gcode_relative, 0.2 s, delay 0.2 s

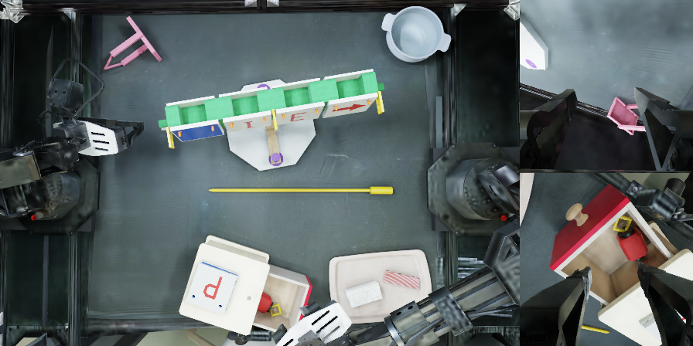R -248 -63 151, -9 12 -99, -55 82 15, 39. L 135 279 103, 46 -41 -78, 16 91 -38, 62. Camera 4 -9 862, 4 1 -100, 0 -100 -1

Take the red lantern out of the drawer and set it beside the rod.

T1 G91 G1 X1.0 Y11.8 Z0.0 A2.2 B1.9 C13.0 S39.8
